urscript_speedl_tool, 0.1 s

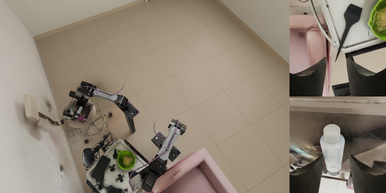R -656 1607 624, -19 98 -5, 95 17 -28, 45. L 5 1148 -15, -42 87 -25, -52 -1 86, 34. Camera 1342, 0 91 42, 100 0 0

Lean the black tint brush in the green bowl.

speedl(in_tool([-0.089, 0.087, -0.244, 0.05, 0.03, -0.29]), a=5) # right
rq_move(124) # right
speedl(in_tool([-0.166, 0.039, 0.182, -0.35, 0.16, 0.56]), a=5) # left
rq_move(156) # left
